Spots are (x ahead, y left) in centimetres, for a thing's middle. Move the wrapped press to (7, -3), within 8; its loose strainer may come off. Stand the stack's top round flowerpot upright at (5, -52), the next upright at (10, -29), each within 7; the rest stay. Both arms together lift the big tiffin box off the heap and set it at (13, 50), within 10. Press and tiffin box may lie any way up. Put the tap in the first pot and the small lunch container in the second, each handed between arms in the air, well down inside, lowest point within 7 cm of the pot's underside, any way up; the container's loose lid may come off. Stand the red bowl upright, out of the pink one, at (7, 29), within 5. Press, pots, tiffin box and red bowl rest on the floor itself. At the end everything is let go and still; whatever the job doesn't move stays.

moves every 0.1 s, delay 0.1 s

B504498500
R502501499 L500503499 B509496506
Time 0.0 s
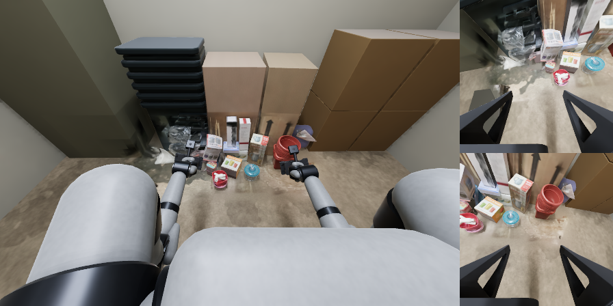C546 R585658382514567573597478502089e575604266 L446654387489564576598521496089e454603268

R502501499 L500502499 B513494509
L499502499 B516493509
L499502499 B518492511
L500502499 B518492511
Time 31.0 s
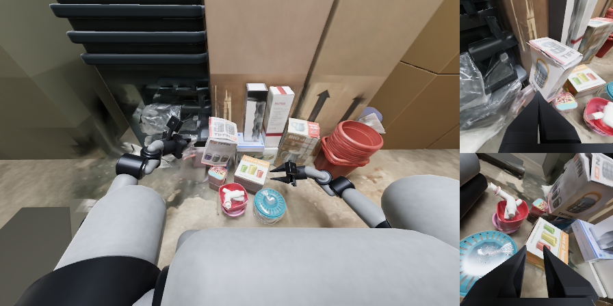C546 R547637348413545520501461592029e606590254 L461603369550539577580514441000e433597244

B504514482
B503510487
B502506493
hold
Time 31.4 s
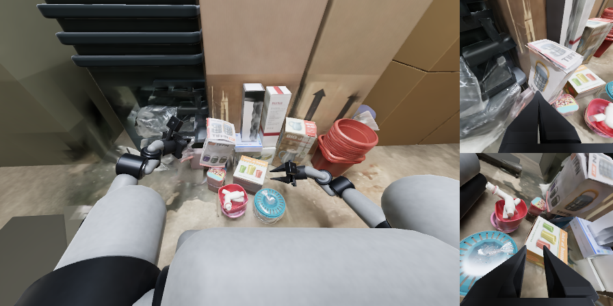C546 R547634347413545522503461592029e605588253 L461601368551539576579514440000e432594244

hold
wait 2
R494491510500498508500 L503500505503498498500
R488482519500496516500 L505500510506496495500
R476473534500500517491 L506501514509494494500
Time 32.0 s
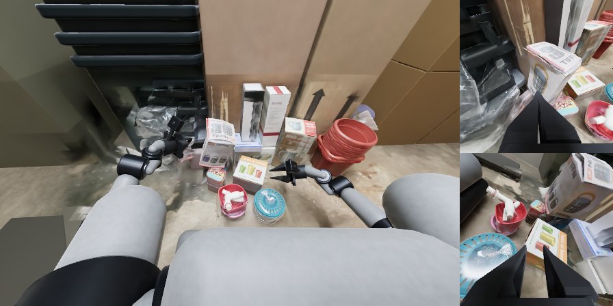C546 R546632350409536518504463593029e602589256 L464600369552534578580513441000e434596244

R465467541501503514491 L504500517510492494500
R457468542500508506483 L505499514508494494500
R456474542499513499489 L502498511506495496500
R455478537499514494487 L499498507504497498500
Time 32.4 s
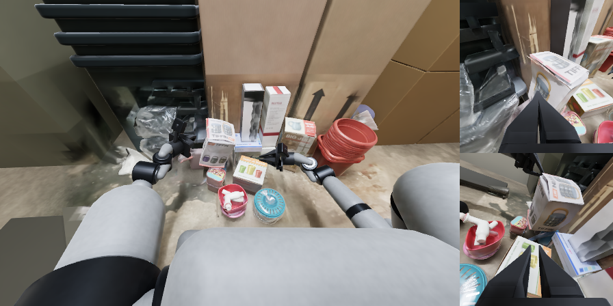C546 R531621366408528529518465592007e594592266 L466600374548522585585512449000e439600245

R455477538499515493493 L499500503
R465479530501511495500 L497501502e495498501
R474482523501508497500 L498500502e495497501
R488493513500505497500
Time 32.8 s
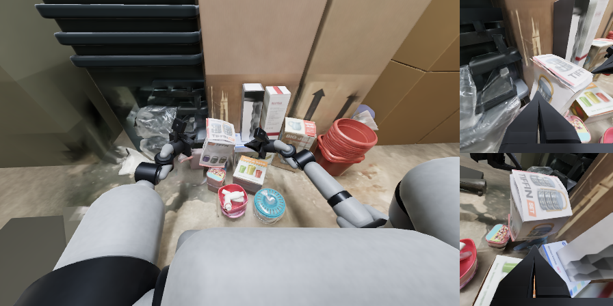C546 R518615377416535542530465589000e589592271 L465600375547520586586513450000e440600245

R494496504
R499498502
hold
hold
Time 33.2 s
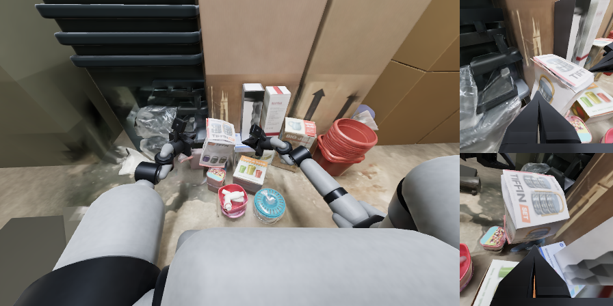C546 R516614379418536543531465588000e588592272 L465600375547520586586513451000e440600245

hold
hold
hold
hold
